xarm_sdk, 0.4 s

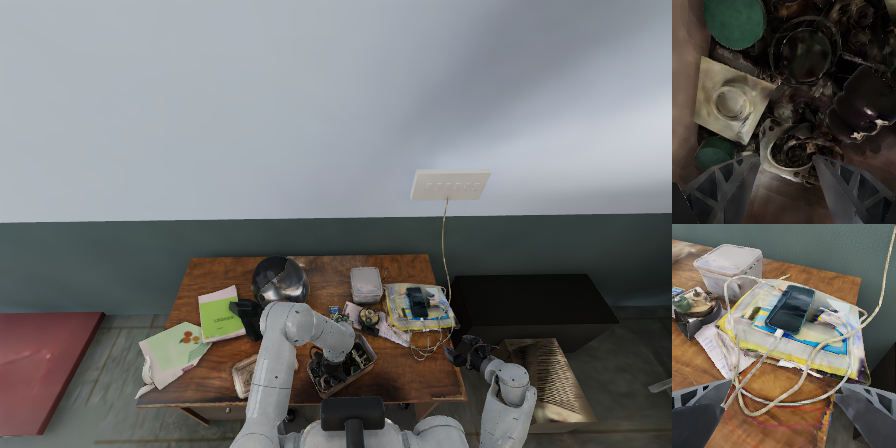R 354 -412 180, 74 30 -60, 38 -93 0, 79. L 279 67 39, -24 18 -95, -65 -76 2, 39. Camera -71 31 1301, 68 -1 -74, -2 -100 0
right.set_servo_cartesian([354.0, -411.7, 179.5, -179.7, -53.2, 21.8])
right.set_gripper_position(850)
left.set_servo_cartesian([278.5, 67.5, 39.2, 178.9, 17.3, -41.2])
left.set_gripper_position(424)

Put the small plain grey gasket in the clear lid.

left.set_servo_cartesian([285.0, 82.2, 112.7, 179.0, 17.0, -41.2])
left.set_gripper_position(332)
